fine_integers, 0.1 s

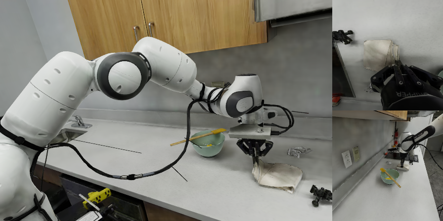R 727 -147 57, 2 -6 -100, -37 93 -6, 9. Camera 105 -549 557, 51 80 -32, 80 -58 -17
72662,-14747,5666,-5939,30783,-970,884

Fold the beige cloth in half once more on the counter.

67830,-12498,6464,-2143,31350,-967,37
